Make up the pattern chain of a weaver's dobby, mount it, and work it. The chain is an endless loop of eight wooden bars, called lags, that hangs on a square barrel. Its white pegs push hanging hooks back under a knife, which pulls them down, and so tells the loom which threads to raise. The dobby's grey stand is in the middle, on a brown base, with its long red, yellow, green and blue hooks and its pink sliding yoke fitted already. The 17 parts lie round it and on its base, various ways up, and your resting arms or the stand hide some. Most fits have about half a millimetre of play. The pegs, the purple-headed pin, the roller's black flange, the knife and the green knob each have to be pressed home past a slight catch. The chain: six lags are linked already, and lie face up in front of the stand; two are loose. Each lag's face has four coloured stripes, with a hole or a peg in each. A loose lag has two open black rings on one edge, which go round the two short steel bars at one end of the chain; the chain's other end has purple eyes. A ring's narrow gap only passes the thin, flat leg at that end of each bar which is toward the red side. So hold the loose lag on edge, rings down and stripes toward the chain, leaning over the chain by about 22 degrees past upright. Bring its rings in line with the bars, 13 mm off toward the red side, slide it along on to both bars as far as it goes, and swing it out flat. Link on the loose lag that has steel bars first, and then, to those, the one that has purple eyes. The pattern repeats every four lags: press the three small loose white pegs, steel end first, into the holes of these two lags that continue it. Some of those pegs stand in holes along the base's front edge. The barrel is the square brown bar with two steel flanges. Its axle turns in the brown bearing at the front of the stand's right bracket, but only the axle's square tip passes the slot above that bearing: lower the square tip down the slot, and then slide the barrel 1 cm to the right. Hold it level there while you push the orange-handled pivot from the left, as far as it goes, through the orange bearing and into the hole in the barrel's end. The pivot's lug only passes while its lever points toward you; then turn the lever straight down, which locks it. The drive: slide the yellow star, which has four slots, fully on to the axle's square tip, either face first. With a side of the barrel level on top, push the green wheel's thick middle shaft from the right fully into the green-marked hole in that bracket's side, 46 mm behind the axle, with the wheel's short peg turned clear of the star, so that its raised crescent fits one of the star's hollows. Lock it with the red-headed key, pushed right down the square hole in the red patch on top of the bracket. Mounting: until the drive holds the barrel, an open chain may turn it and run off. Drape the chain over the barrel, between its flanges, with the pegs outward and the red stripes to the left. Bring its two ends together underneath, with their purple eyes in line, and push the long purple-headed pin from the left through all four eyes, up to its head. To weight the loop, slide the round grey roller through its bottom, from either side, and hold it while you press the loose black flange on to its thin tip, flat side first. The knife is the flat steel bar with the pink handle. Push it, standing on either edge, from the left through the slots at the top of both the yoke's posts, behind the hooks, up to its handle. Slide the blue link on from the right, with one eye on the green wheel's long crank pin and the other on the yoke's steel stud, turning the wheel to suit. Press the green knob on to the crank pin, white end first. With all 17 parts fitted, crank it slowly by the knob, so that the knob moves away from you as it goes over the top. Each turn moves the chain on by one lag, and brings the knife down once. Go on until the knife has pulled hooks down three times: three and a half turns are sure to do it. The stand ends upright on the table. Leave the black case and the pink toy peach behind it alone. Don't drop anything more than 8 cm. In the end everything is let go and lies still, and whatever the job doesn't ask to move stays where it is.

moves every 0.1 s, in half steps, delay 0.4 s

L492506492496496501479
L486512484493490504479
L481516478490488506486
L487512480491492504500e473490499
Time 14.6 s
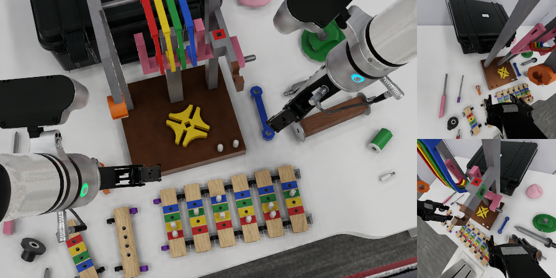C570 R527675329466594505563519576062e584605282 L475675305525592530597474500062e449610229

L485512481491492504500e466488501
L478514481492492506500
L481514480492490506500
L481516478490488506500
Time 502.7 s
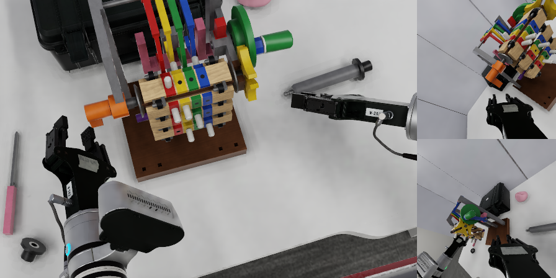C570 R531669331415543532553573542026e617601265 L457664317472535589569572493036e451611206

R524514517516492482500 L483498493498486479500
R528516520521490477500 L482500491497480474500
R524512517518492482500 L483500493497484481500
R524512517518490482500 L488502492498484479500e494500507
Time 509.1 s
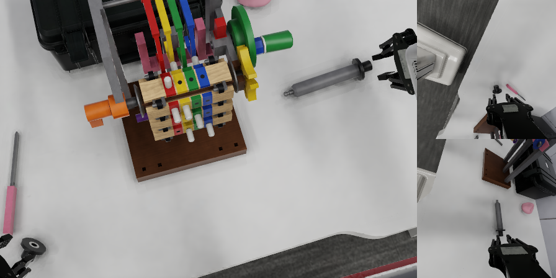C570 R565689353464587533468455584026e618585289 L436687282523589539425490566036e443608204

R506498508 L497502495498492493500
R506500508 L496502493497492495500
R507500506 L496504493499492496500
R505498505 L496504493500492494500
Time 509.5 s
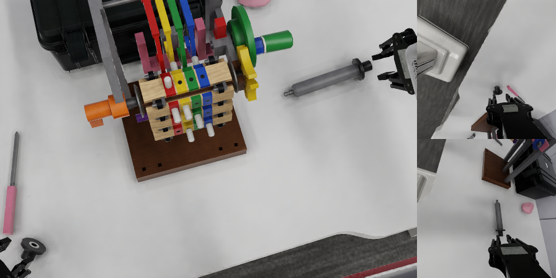C570 R565689353464587533468455584026e618585289 L436688281524588541421494561036e444608203

R505498505 L498504493500492494500
R506498508 L497504495500492494500
R506498508 L497502495499494496500
R507498506 L499500496
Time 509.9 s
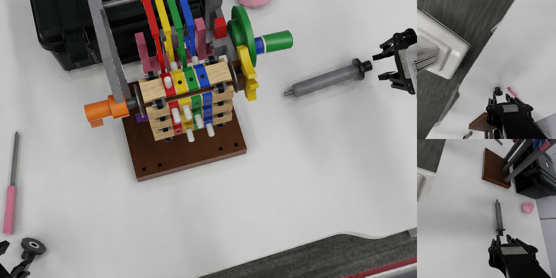C570 R566689353465588533468456584026e618585289 L435689280525588541418497557036e443607203

R507498506
R506498508
R506498508
R507500506
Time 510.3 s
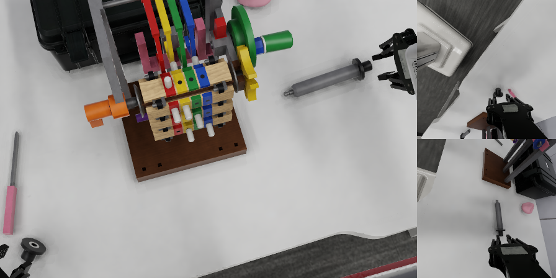C570 R565689353465588533468456584026e618585289 L435689280527587542416500554036e443607202

R507498506
R507498506
R506498508
R506500508
R507500506
R505498505
R504498507
R506498508
R507498506
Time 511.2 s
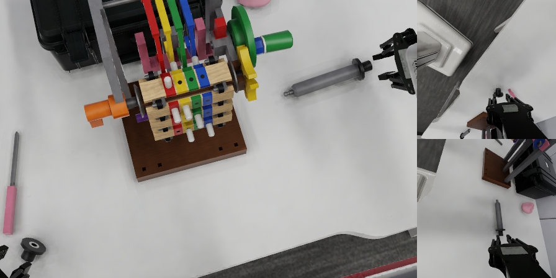C570 R566689354465588533468456584026e618585289 L435689279527587542415500553036e444607202

R505498505
R504498507
R506498508
R507498506
R506498508
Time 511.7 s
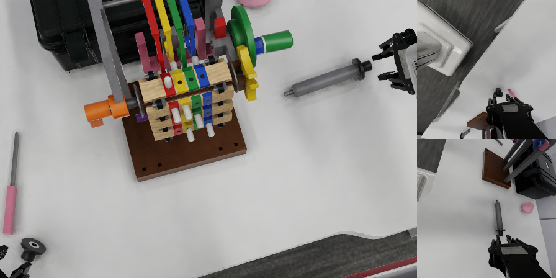C570 R565689353464588533468456584026e618585289 L435689279527587542415500553036e444607202

R507498506
R507498506
R506500508
R508500508
R507498506
R504498507
R504498507
R507498506
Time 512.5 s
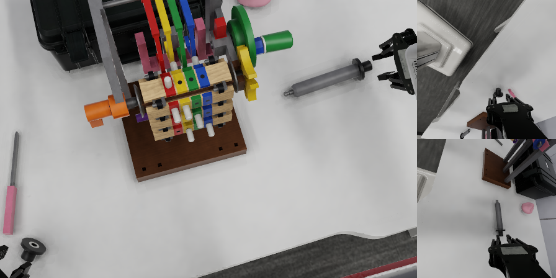C570 R566689353465588533468456583026e618585289 L435689279527587542415500553036e444607202

R505498505
R506498508
R506498508
R507498506
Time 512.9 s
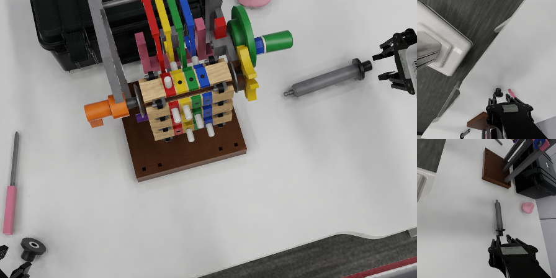C570 R565689353465588533468456584026e618585289 L435689279527587542415500553036e444607202

R506498508
R506498508
R507500506
R507498506
R506498508
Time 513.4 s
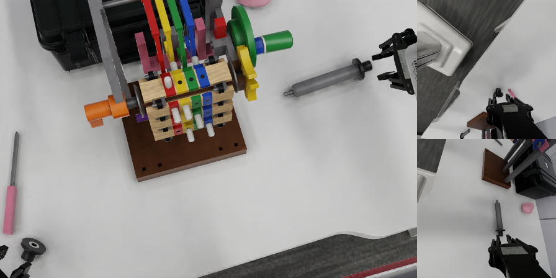C570 R565689353464588533468456584026e618585289 L435689279527587542415500553036e444607202

R503506511 L501510504
R502514515 L502518507
R498516516 L504520509
R496514515 L504518507
R498514514 L502518507
R499512512 L503516505
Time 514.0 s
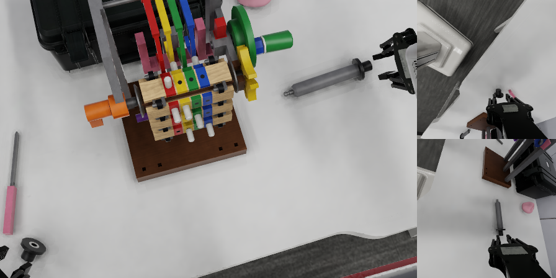C570 R566690354465588533467455583026e617585289 L435690279527587542415500553036e444607203

R501510511 L503514505
R499508510 L503512505
R501508511 L503512505
R499508510 L503510505
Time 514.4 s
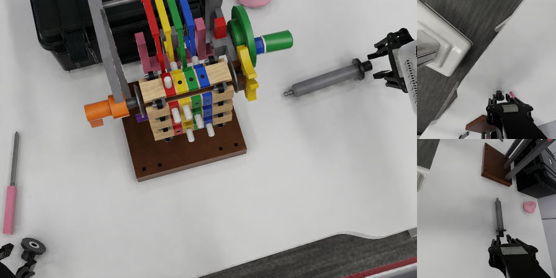C570 R565693356465588533467455583026e613588290 L435694281527587542415500553036e444608205

R501506511504502501500 L505510505
R500506508 L503510505
R504506509 L503510503
R506506508 L503508505
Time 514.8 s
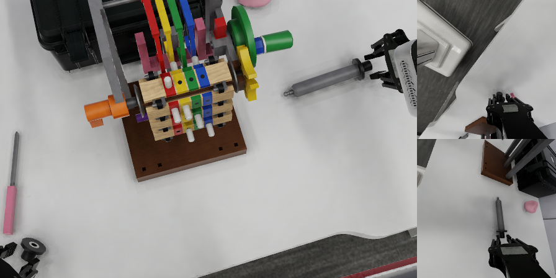C570 R564695357465588533467455583026e611590290 L435696281527587542415500553036e444608206

R504504509 L503506505e492496500
R502502507 L501504502e490496497
R504502507 L498504501
R504504507 L499506502
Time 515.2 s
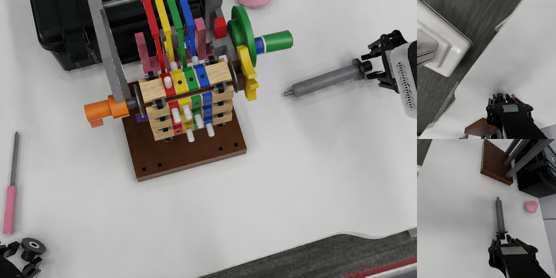C570 R564696358464587534468454583026e609591290 L436697282527587542415500553036e444608207

R504504509 L501506502
R502504509 L501506504
R502504509 L503508503
R502504507 L503508505
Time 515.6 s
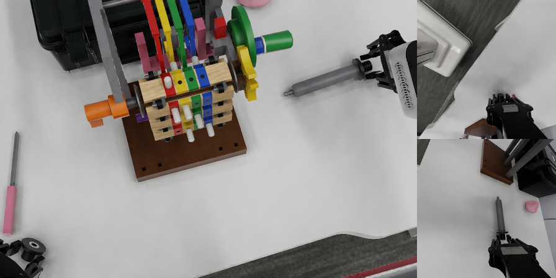C570 R563697358464587534468454583026e608592290 L436698282527587542415500553036e443608207

R502504507 L503506505
R504504509 L503506505
R504502507 L503504503
R504500507 L503502503
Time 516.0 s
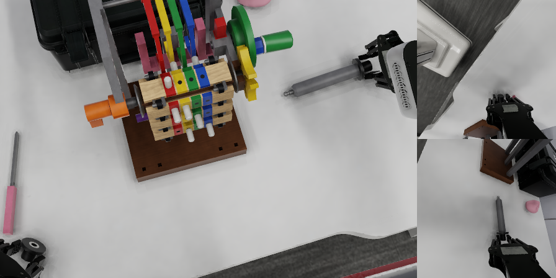C570 R563698358464587534468454583026e606593290 L436699283527587542415500553036e443608207

R505500505
R505498505501500498479 L501502502500500500472
R507498506501500498479 L501502502500500500472
R506498508502502499487 L502502501500500500482
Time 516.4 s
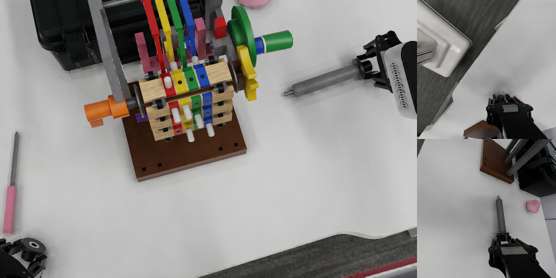C570 R563699359464587534468454583026e605594290 L437700283527587542415500553036e444608208

R508498508502502499490 L502500501500500500490
R509498507502502499490 L499500502502500501490
R511500505501502498490 L500502500502500501490
R510500507 L500502500
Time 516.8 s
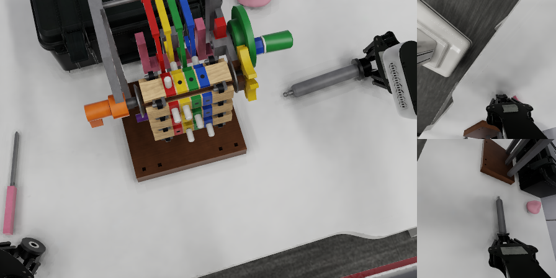C570 R562699359464587533467455583017e604593291 L437700283527587542415500553019e444608208

R510500507
R506498508
R507498506
R507498506
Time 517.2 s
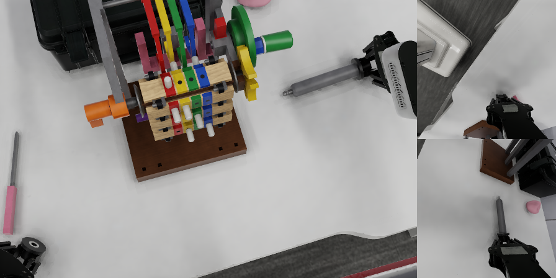C570 R562699359464587533468455583017e604593291 L437700283527587542415500553019e444608208

R506498508
R508500508
R509500507
R507498506
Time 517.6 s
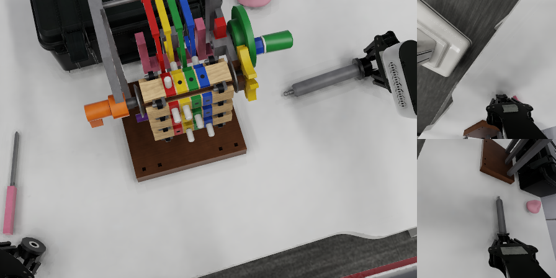C570 R562699359464587533468455583017e604593291 L437700283527586543415500553019e444608208

R507498506
R509500507
R509500507
R509500507
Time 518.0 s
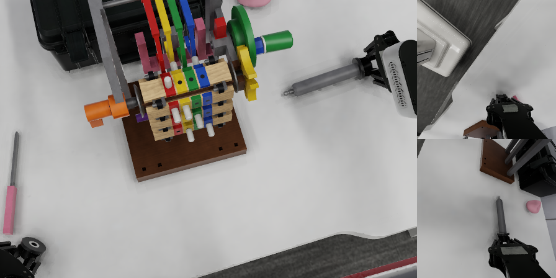C570 R562699359464587533468455583017e604593291 L437700283527586543415500553019e444608208

R509498507
R509498507
R507498506
R509500507
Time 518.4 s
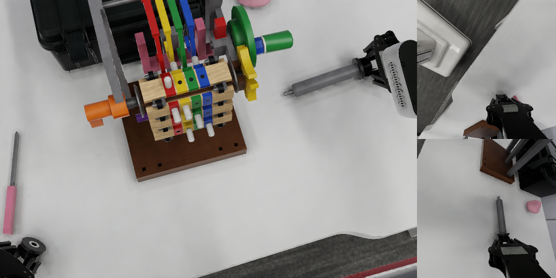C570 R562699359464587533467455583017e604593291 L437700283527586543415500553019e444608208

R509500507
R509500507
R507498506
R507498506
R507498506
R509500507
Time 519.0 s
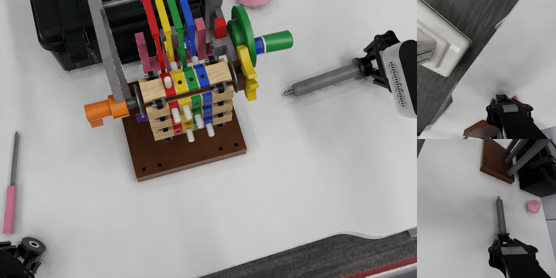C570 R562699359465587533467455583017e604593291 L437700283527586543415500553018e444608208

R509500507
R509500507
R507498506
R509498507
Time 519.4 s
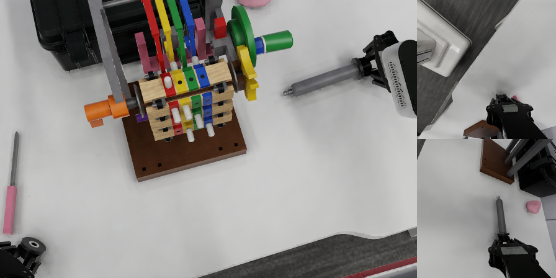C570 R562699359464587533468455583017e604593291 L437700283527586543415500553018e444608208

R507500506
R507500504
R505500504
R503498503
R505500504
R505500504
R507500504
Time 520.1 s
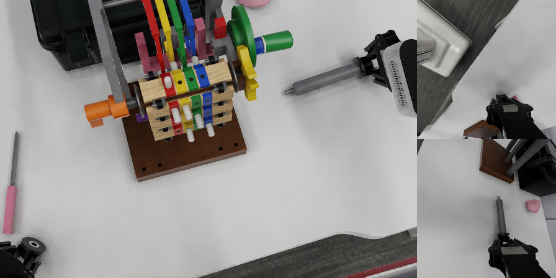C570 R563699359465587534468455583017e604593291 L437700283527586543415500553018e444608208

R505498504
R505498504
R507500504
R509500505
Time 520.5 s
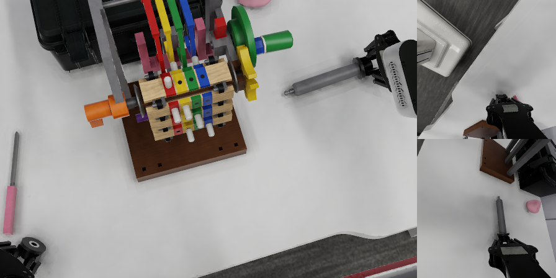C570 R562699359465587534468455583017e604593291 L437700283527586543415500553019e444609208

R507500504
R505500504
R505500504
R510466494 L498464493
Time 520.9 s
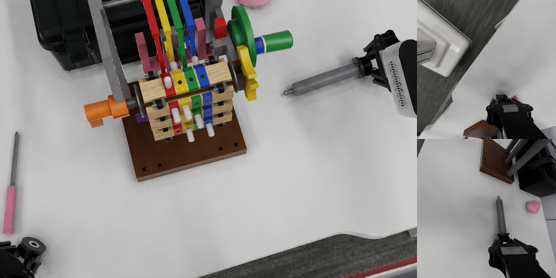C570 R562699359465587534467455583017e605593291 L437700283527586543415500553019e444608208

R516432486502502499490 L493428488499502502490
R524438482508500488490 L505422505506512516490
R511450484515504485490 L508458508506512514490
R479448465518504482490e533516457 L525460522508516515490
R481452478518504486490e520532452 L513474512505510512490
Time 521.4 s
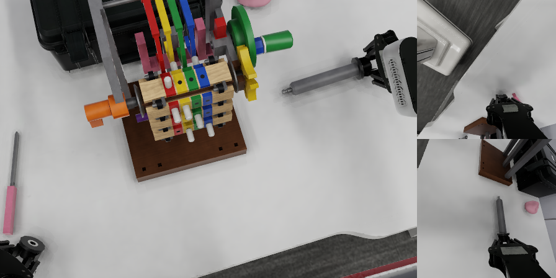C570 R561695357464587533470456584017e608591291 L437696283527586543415500552019e444608206

R481446465522512481490e500554442 L525462528510514517490
R470438452523516477490 L528456533509518526490
R448436440527512485490 L541440547515524529490e504500495
R451434445532510490490 L538442544515524529490e497498497
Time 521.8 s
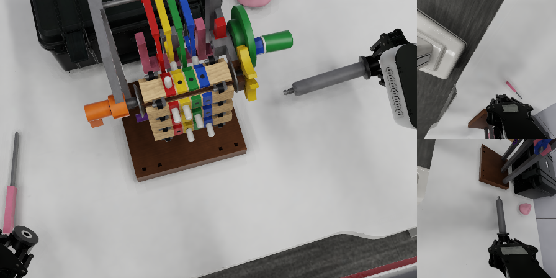C570 R561685352473587540470453583017e617586288 L439685286521587545420489559019e445608201

R471460463523504498490 L527458530510518524490
R482482484515498506490 L519474520506510516490
R499492498513498506490 L521484514504508514490
R495492496513496506490 L520482516505510512490e490498506
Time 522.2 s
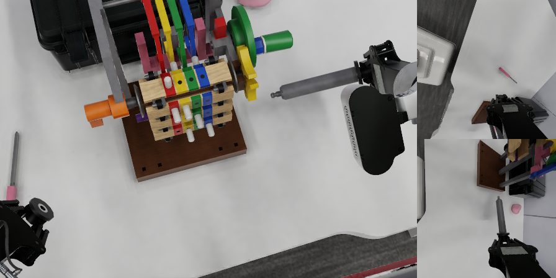C570 R555672343489581558470442576017e614597278 L445676293513586550431471567019e448608201

R495492496512496508490 L520482516503510511490e483496508
R497496497509498507490 L509486513503508511490
R500496500509496505490 L516488511504506509490
R498496501510494507490 L520490510503506511490
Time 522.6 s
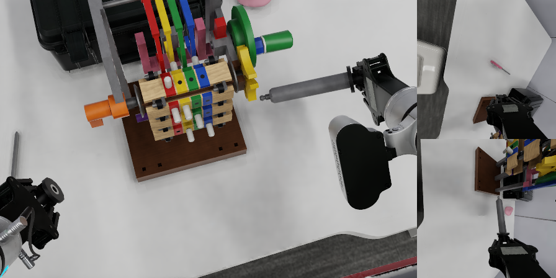C570 R551668339487573567472433568017e613602270 L449671298507584553441460570019e449609201

R500498500510494507490 L526488511503508511490e492500514
R502498499510496507490 L525488513501508511490e485498517
R501498498510496507490 L523488515503510513490
R502500499507496504490 L518490511503506511490
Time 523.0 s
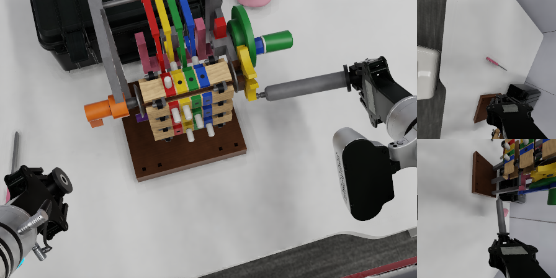C570 R550666339481567571474426562017e615602265 L452668301503583555448454572019e448609203

R502500499507494504490 L520490510501506511490
R500498500510494507490 L521488512503508511490e485498523
R501498498510494507490 L527486516503508511490e480496526
R499498498511494505490 L521488514503510513490
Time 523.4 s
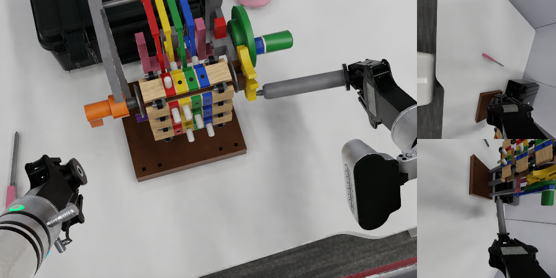C570 R549665339476561575476421556017e618602260 L457666303499583556455449574019e448610206

R498498499510494507490 L523486515503508513490
R499500498507496504490 L520490510503506511490
R499500498509494505490 L520490510504506509490e487496525
R496496499510494509490 L516490509502506509490e477494529
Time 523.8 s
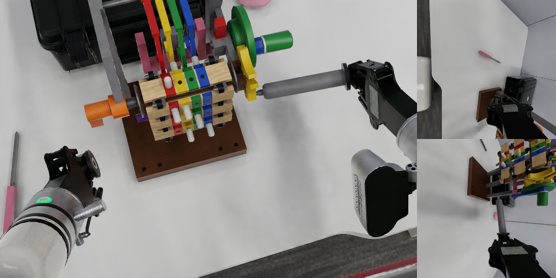C570 R549664339470554578478416550017e620601255 L462664306496582558463445575019e447610210

R499500496511492505490 L513490512501508511490
R499500496509494505490 L512492510502506509490
R497502495509494505490 L514494508502504509490
R499500498507494504490 L511496505502502507490e487494525
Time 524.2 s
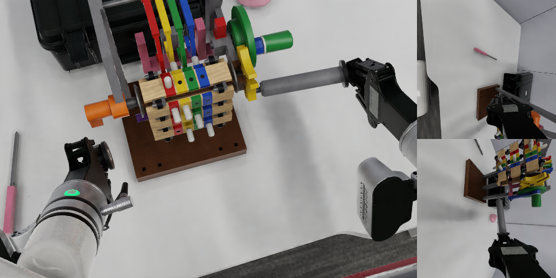C570 R548663339465547581482412543017e620601250 L466662308493580560470441575019e448611214

R495496496516490509490 L508496502e476490525
R492492498525486515490 L496498499
R494494500522486504490 L496500499
R493490504518490503490
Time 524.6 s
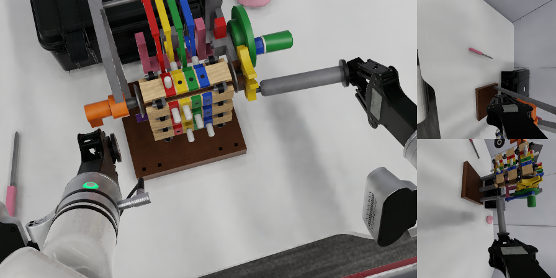C570 R547662339460539583485408537017e619602247 L469661310490579561476439575019e448611218

R491490502516492509490
R488494497514492508490 Le482492514
R488496499509494505490 Le479490517
R488500497
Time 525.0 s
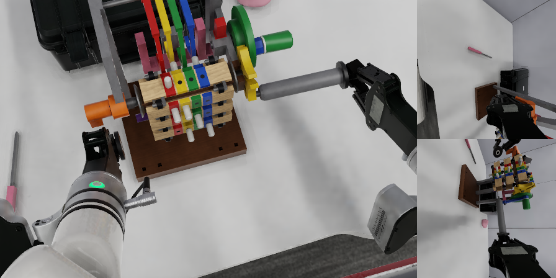C570 R546661339451525584491403524017e619602253 L470661310490578561477438575019e445609220

R492500498
R492500498
R492500498
R492502498
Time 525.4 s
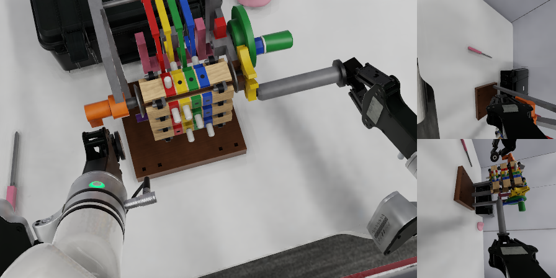C570 R545660339447517583495402517017e616603257 L470661310490578562477438575019e443608222

R494502498 Le489494511
R494502498 Le486492513
R494502498
R494502498
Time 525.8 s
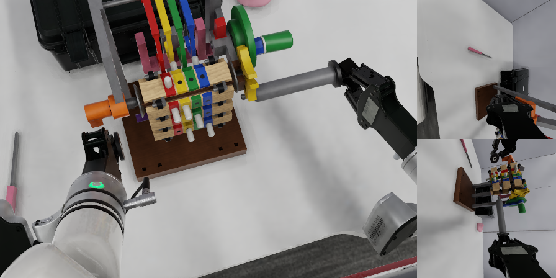C570 R543660338447516583495401516017e616604257 L469661310490578561477438575019e442608222

R494502498
R494502498
R494502498
R496502499
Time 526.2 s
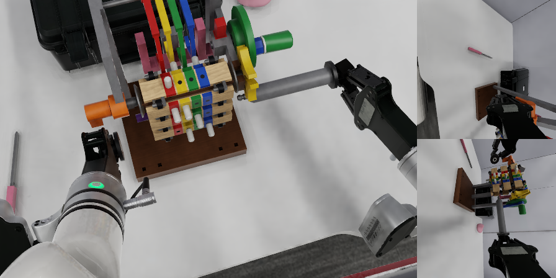C570 R542660338447516583495401516017e615604257 L469661310490578561477438575019e441607224

hold
hold
hold
hold
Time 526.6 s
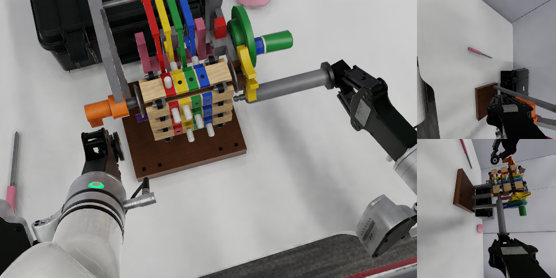C570 R541660338447516583495401516017e615604256 L469661310490578561477438575019e441607224

hold
R498500499
R496498499
R494498498
R494500498
R495500496
R495500496
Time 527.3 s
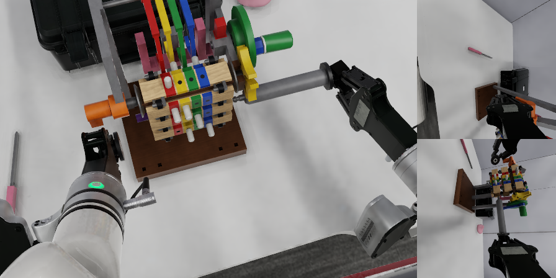C570 R541660338447516583495401516017e614604256 L469661310490578561477438575019e441607224

R495500496
R494502498
R494502498
R494502498
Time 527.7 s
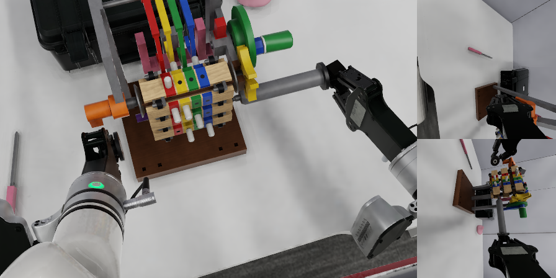C570 R539660337447516583495401516017e614605256 L469661310490578561477438575019e441607224

hold
R496500499
R496500499
R495500496
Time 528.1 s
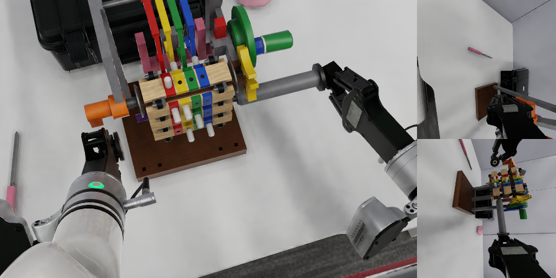C570 R538660337447516583495401516017e613605256 L469661310490578561477438575019e441607224

R495500496
R495500496
R496502499
R496502499
